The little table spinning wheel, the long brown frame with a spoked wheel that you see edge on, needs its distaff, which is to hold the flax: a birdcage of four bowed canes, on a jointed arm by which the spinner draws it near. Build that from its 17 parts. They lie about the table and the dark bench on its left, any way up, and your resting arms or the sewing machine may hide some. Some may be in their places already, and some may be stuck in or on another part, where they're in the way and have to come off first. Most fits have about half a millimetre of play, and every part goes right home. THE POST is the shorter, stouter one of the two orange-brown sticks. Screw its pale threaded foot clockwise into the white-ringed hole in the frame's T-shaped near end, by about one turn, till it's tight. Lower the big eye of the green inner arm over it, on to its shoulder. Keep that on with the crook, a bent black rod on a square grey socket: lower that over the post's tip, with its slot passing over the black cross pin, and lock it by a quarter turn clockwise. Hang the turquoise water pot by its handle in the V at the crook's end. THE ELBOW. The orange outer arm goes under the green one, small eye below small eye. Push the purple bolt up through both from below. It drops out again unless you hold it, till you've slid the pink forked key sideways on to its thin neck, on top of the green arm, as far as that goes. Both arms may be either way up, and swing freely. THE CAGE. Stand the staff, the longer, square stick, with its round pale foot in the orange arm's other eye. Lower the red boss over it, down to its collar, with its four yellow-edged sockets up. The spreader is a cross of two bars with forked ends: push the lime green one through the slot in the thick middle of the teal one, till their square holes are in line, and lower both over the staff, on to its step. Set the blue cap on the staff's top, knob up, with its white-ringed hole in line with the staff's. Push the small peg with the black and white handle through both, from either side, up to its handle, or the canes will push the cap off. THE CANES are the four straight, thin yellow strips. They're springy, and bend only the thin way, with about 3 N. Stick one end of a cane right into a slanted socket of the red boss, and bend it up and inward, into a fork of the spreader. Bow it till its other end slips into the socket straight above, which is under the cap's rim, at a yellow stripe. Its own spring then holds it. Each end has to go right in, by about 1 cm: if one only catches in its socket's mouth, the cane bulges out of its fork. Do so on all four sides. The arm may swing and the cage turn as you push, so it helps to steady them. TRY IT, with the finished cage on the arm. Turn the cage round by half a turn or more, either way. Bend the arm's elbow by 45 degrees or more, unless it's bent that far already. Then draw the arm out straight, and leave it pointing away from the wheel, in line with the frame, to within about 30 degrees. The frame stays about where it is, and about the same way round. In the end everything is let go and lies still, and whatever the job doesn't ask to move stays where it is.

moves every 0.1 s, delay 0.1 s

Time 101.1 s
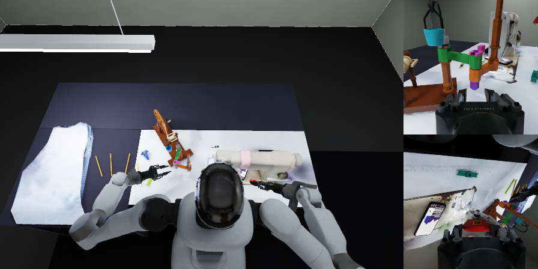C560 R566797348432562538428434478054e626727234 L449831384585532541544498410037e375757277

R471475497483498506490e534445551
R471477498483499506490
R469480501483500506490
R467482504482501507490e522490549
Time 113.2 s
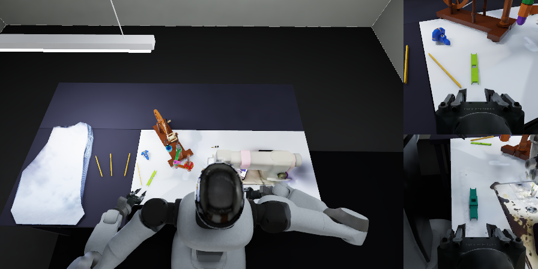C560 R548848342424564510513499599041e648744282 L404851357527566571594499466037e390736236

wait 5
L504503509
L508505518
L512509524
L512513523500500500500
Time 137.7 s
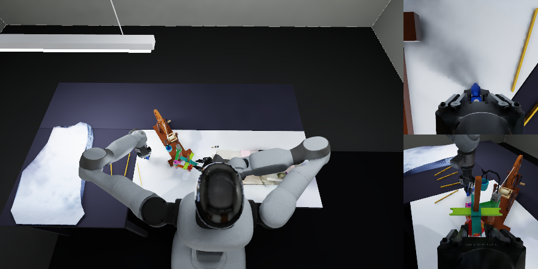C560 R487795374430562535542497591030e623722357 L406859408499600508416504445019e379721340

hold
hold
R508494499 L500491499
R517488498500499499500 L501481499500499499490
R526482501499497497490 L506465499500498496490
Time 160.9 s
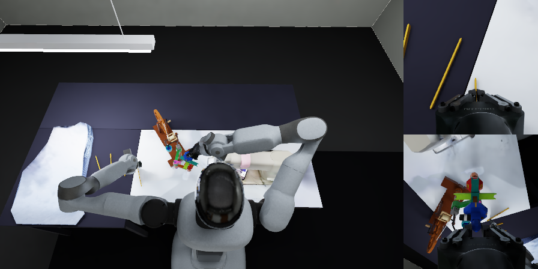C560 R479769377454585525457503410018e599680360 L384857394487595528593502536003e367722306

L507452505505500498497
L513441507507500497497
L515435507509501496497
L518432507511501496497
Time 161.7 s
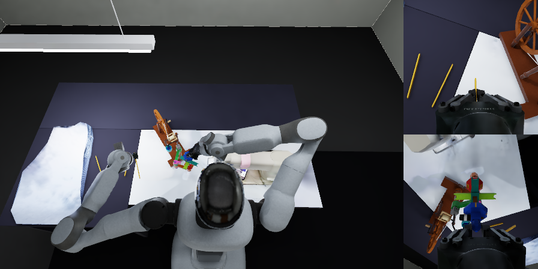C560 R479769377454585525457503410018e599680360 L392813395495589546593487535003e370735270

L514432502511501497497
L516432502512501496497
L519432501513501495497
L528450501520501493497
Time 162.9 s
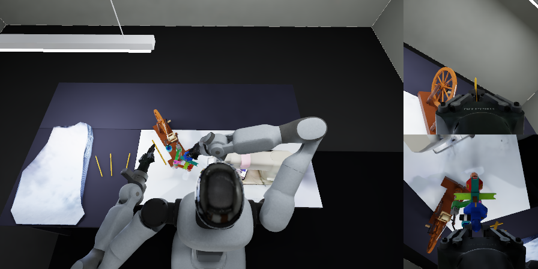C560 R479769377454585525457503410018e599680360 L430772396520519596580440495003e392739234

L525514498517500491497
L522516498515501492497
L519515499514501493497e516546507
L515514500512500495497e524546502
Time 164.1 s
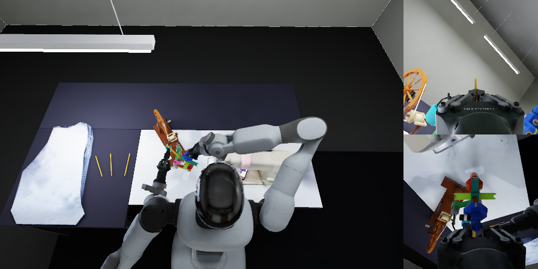C560 R479769377454585525457503410018e599680360 L448781395522477595567433469003e405770239

L498498501
L499498500
hold
hold
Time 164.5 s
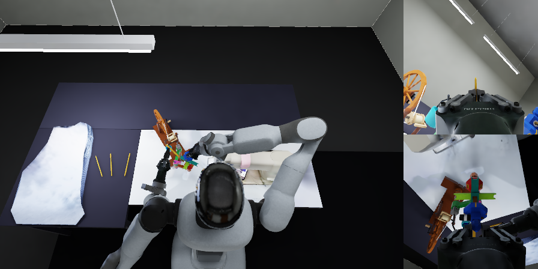C560 R479769377454585525457503410018e599680360 L447780396522477595567433468003e406771239

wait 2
L501503500500500499497
L503506500499500497497
L504510500498500496497
L505510500498501497497e514507495
L505509499e516507493
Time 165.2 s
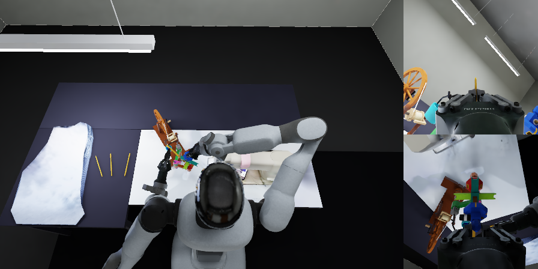C560 R479769377454585525457503410018e599680360 L449782395521477595565431469003e407772238

L504508498
L504508498
L505508498
L506503497503500506497
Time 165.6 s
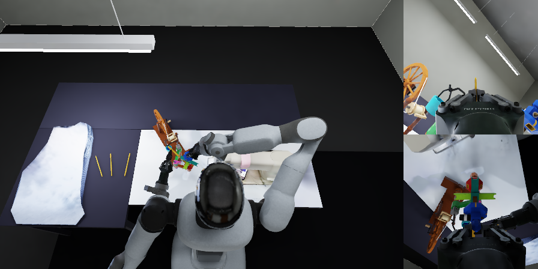C560 R479769377454585525457503410018e599680360 L450785395521477595564430469003e412774237

L507498497506500513497e512506496
L507496496509500518497e516508496
L507495496511499521497
L508496496512499522497
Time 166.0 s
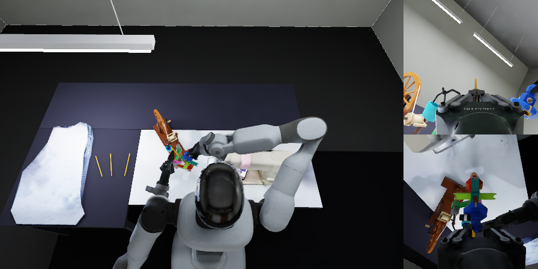C560 R479769377454585525457503410018e599680360 L455782393528471592579453461003e416777236

L508497496512499522497
L508499496511500523497e521511497
L508500496511500523497e525512496
L506501497511499522497
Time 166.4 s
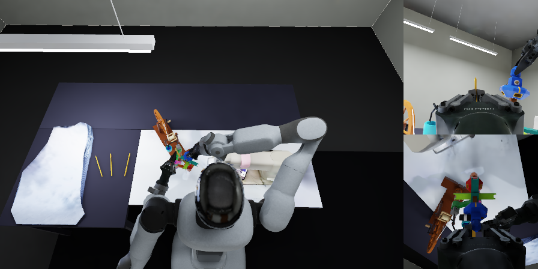C560 R479769377454585525457503410018e599680360 L459779390537468587589485456003e420779236

L507501496512499522497
L507503496512499522497
L507504497512499522497
L506505497511499522497
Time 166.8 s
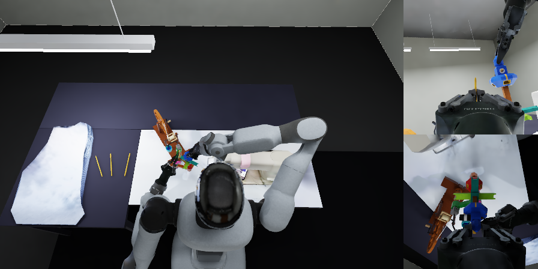C560 R479769377454585525457503410019e599680360 L465778387549467581587527458003e426783237

L505505498510500521497
L503504499508500516497
L502504499507500513497
L501503500503499507497e494498501
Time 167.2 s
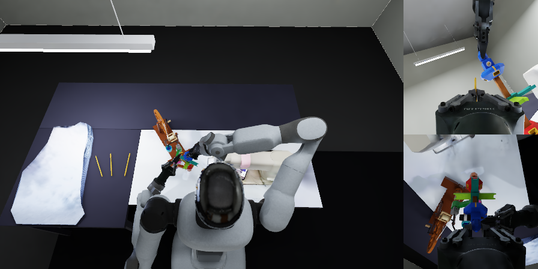C560 R479769377454585525457503410019e599680360 L468779386557471577576553463003e428785238

L499502501e491497500
L502503499
L502502500
L501502500
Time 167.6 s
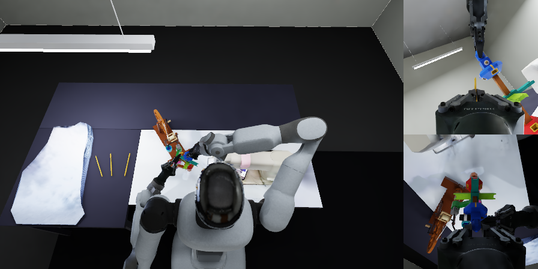C560 R479769377454585525457503410019e599680360 L467779386557471577576555464003e426784238

L501502500
L501502500
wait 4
L501503499504500507497
L502506498509500514497
L504507496509502515497e445475515
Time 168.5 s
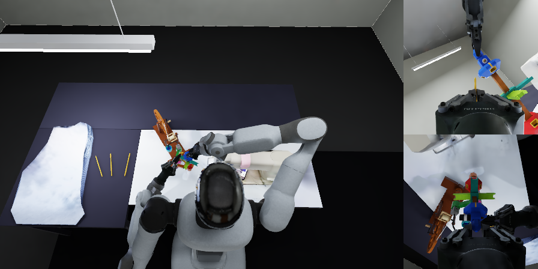C560 R479769378454585525457503410019e599680360 L468780386558473577572561468003e420781238

L504508496507501513497e478489508
L502504498504500508497
L501500499
L503496498e483488505
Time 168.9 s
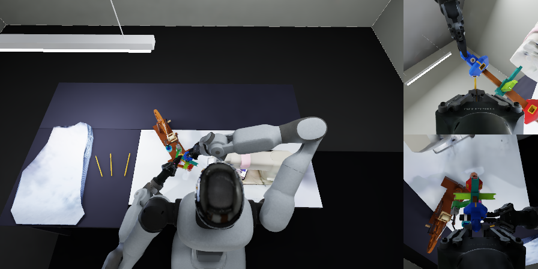C560 R479769378454585525457503410019e599680360 L470782385563476574561574472003e406775242

L505495498e478485507
L507496496
L506496496
L504496498e484489507
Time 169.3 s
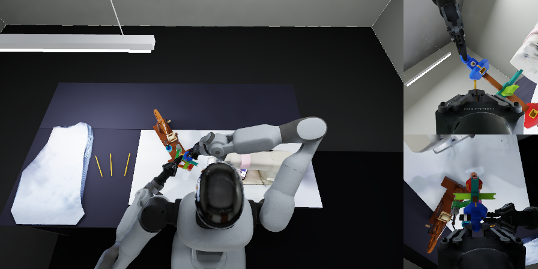C560 R479769378454585525457503410019e599680360 L471781384563476574561574472003e401771243

L502497499e479486510
L502499499
L502499499
hold
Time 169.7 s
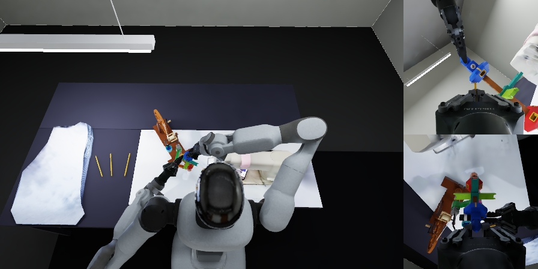C560 R479769378454585525457503410019e599680360 L472780384563476574561574472003e396767245

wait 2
L500500500500500499514
L500500500500500499510
L500499500500500500507
hold
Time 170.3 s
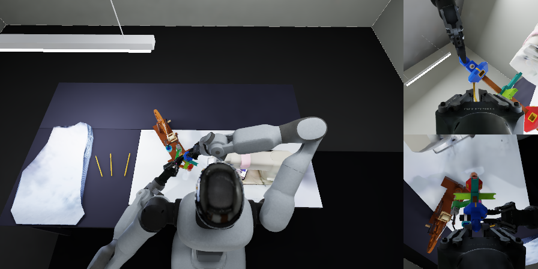C560 R479769378454585525457503410019e599680360 L472780383563476574561574472012e396767245

hold
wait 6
L492504495
L485508490500501501500
L474518487498503504500e476471507
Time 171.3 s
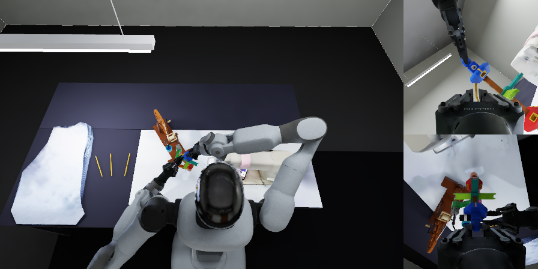C560 R479769378454585525457503410019e599680360 L471780382563475573561574472012e395765245

L468523487498504506500e460457520
L465534498497507511500
L463541508495510514500
L459543517495511516500e447435596
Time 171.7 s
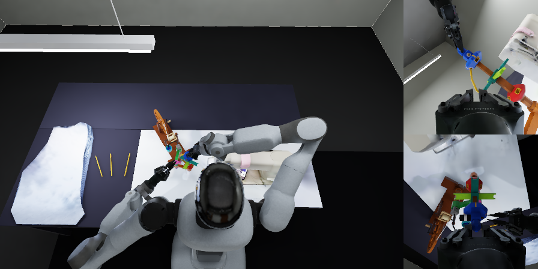C560 R479769378454585525457503410019e599680360 L459789379571484569551579466012e381749257

L460546517494512517500e463435606
L456551517494512520500
L451551518495512522500
L446547519497511525500
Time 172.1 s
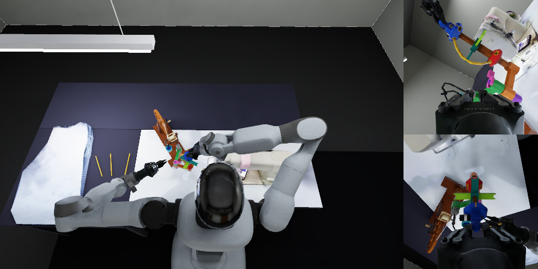C560 R479769378454585525457503410019e599680360 L445806386583507556524585453012e367726294

L442544518498511528500
L440541517500510528500e513476546
L440539517502510529500e515480542
L438536517505509531500
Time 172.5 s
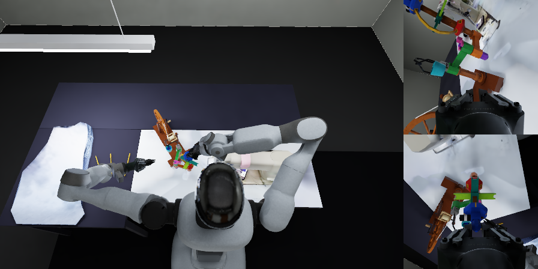C560 R479769378454585525457503410019e599680360 L425824392582539542484586451012e370714318

L437533517506508531500
L436527517509507531500e508485514
L435523517512507532500e506485508
L435521511508507528500
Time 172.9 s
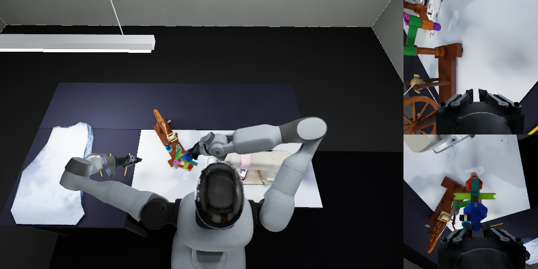C560 R479769378454585525457503410019e599680360 L397840399558571540438571466012e374708327

L436520507503506524500
L435518504497506521500
L438514501492505518500
L437509498491504518500
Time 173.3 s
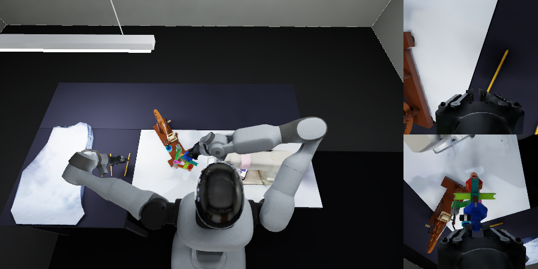C560 R479769378454585525457503410019e599680360 L376848399541584534419551471012e376707332

L437505495493504518500
L440501488494501518500
L443498483495498518500
L452493479496494515500
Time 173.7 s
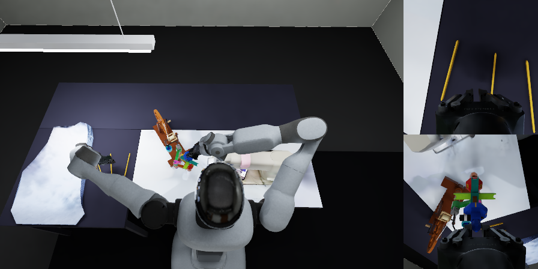C560 R479769378454585525457503410019e599680360 L351851395519595524409526469012e379706337

L459491475497491513500
L469491474497490510500
L477492475497489508500
L485494481498491505500
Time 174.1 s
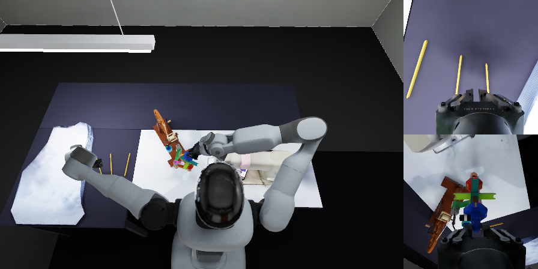C560 R479769378454585525457503410019e599680360 L335848387499598521410508457012e379700334

L490496486498495504500
L494498493499498502500e503495503
L498499497
L499500498
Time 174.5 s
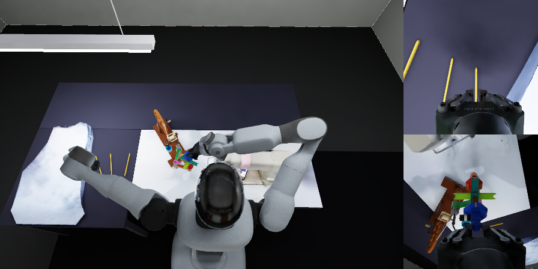C560 R479769378454585525457503410019e599680360 L332846383494598519413504451012e379697333

L499501498
hold
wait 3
L500506497
L501513495
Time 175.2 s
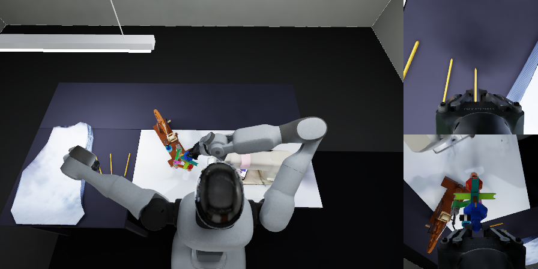C560 R479769378454585525457503410019e599680360 L331847382494598519413504451012e379698333

L502520493
L502522494
L499521498
L497519502
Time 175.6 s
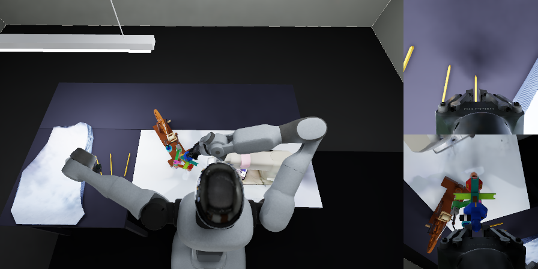C560 R479769378454585525457503410019e599680360 L333855380494598518413504451012e378703333

L496513504
L497509503
L498504502500499500488
L499501501500499500488
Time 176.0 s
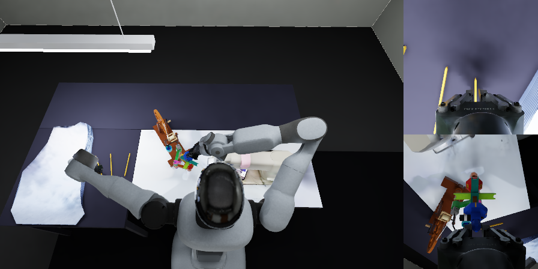C560 R479769378454585525457503410019e599680360 L332859381494598518413504451009e378707335

L499499500500499500494
hold
hold
hold
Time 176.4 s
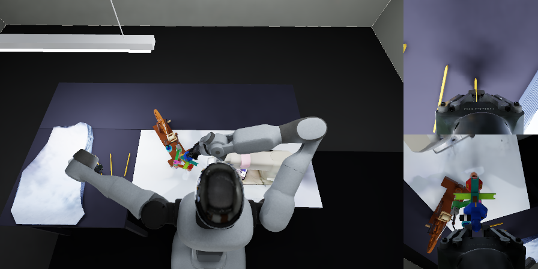C560 R479769378454585525457503410019e599681360 L332859381494598518413504450003e377707334

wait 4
R500500499500494500490 L502491498
R500500499500487499490 L503482496500498500497
R501500501500480499490e512508498 L508472490499495498497
R501499502500476500490e512509498 L513465485499492496497
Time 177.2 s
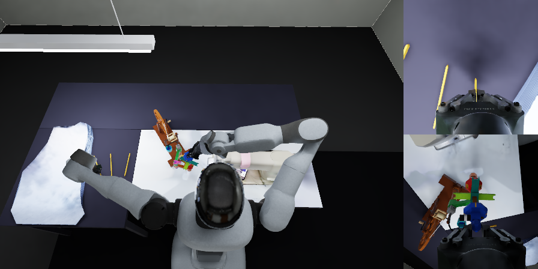C560 R479769377451585519471504405019e601683361 L332854380493598518415504448003e378702332

R503500505500478499490 L523463471497485494497
R502500505500481499490 L533466457496479491497
R500499504500487500490e495491497 L542469451495477489497
R500499503500491500490e492481494 L545470451494477488497
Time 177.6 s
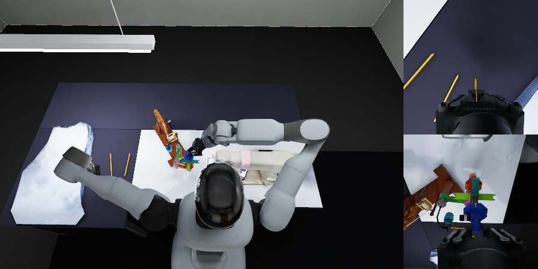C560 R479769377448585503502504400019e604685361 L342839369499599514431510428003e382686327

R501500504501495499490 L550470457495479486497
R501500504 L552472460495481486497
R500500502e491480491 L556473465496482484497
Re488474489 L559473469497483483497
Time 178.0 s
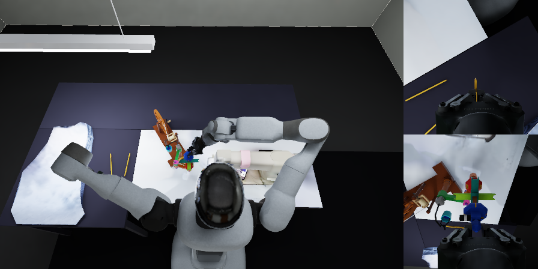C560 R479769377448585499508504400019e602680359 L365825352518598510462516409003e390671323

R502500502 L550478476499487485497
R501500502 L542483482500490488497
Re490481491 L533487488500492490497
Re487475488 L529488491500494491497e476501423
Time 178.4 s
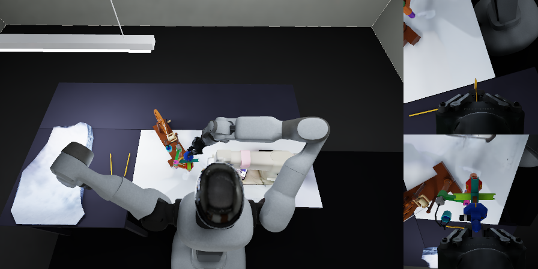C560 R479769378448585500508504400019e600676357 L380818346532594513479521404003e393665316

R502500502 L533487494502494489497e465518388
L540485498505494487497
L544483498506494485497
Re490484491 L546481495505494484497e492541417
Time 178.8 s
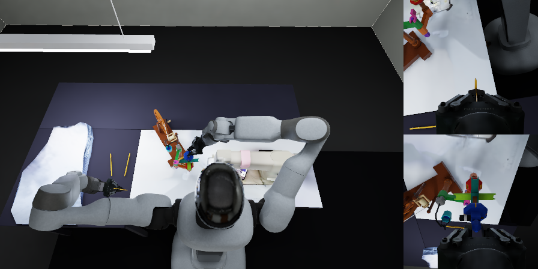C560 R480769378448586500508505400019e597671355 L394812343545587519492525404003e385671282

Re489484491 L551478497507495483497
L552476496508495483497
L555474495509497481497e513563426
L558472494511498480497e520574429
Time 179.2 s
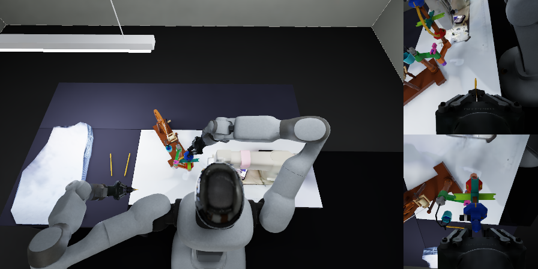C560 R480769378449586500508505400019e595668353 L413802341562572530506534406003e386690251

L561471497514500481497
Re495492495 L564471494515502481497
Re495493496 L567473495516506483497e539592460
L568476496516509485497e539589476
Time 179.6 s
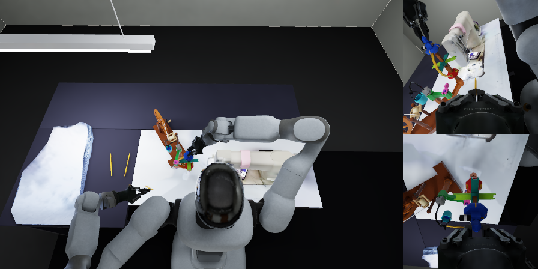C560 R480769378448586500508505400019e594667352 L441788338580544540515550415003e398725228

L569481503515512487497
L568487508513514488497
L560493513510515491497
L552496517507514493497
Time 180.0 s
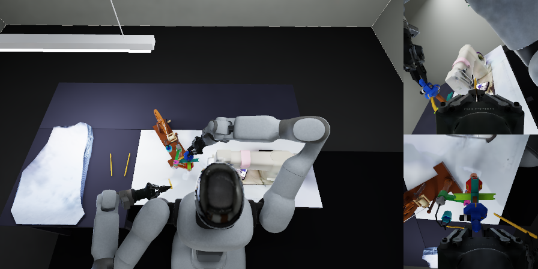C560 R480769378448586500508505400019e594666352 L467782341592523530509563423003e403751230

L539498518504512494497
L531499517502510495497
L520502514500506497497
L514501511500504498497
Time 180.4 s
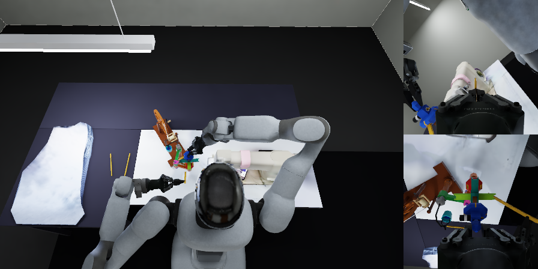C560 R480769378448586500508505400019e594666352 L480781346597516518503566425003e394762243

L506501506
L501501503
hold
hold
